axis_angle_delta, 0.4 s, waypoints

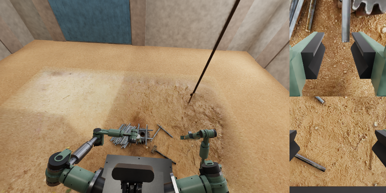R 407 -445 297, 28 1 -96, 1 -100 -1, 75. L 396 55 155, 11 0 -99, 1 -100 0, 30. Camera -87 -33 1422, 67 2 -74, 6 -100 3

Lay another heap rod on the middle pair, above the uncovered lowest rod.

right position: 0.0 -0.1 0.0; rotation: -0.63 -0.41 -0.66 0.1
left position: -2.6 7.5 4.8; rotation: 0.01 0.70 -0.72 0.3; gripper: 3.1
